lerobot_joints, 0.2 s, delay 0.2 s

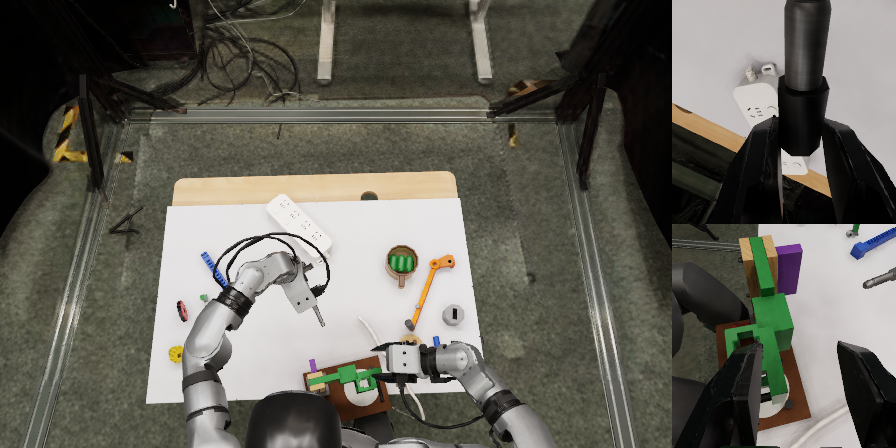R joints 1 -83 20 -22 42 -11 50, 169 -118 230, 5 83 -55, 100 -3 5, 41. L joints -82 30 -68 42 30 -29 -60, 377 42 174, 24 -15 -96, -39 89 -24, 22. Camera 65 -42 1196, 38 0 -92, -3 -100 -1
{"right_j1.pos": 1.2, "right_j2.pos": -83.4, "right_j3.pos": 19.9, "right_j4.pos": -22.1, "right_j5.pos": 41.7, "right_j6.pos": -11.2, "right_j7.pos": 50.1, "right_grip.pos": 52, "left_j1.pos": -81.7, "left_j2.pos": 30.4, "left_j3.pos": -68.4, "left_j4.pos": 42.0, "left_j5.pos": 29.5, "left_j6.pos": -28.8, "left_j7.pos": -59.8, "left_grip.pos": 27}

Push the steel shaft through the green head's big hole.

{"right_j1.pos": -18.6, "right_j2.pos": -79.3, "right_j3.pos": 28.2, "right_j4.pos": -36.5, "right_j5.pos": 38.2, "right_j6.pos": 13.1, "right_j7.pos": 49.8, "right_grip.pos": 53, "left_j1.pos": -86.0, "left_j2.pos": 26.4, "left_j3.pos": -69.0, "left_j4.pos": 60.6, "left_j5.pos": 29.9, "left_j6.pos": -38.9, "left_j7.pos": -55.0, "left_grip.pos": 0}
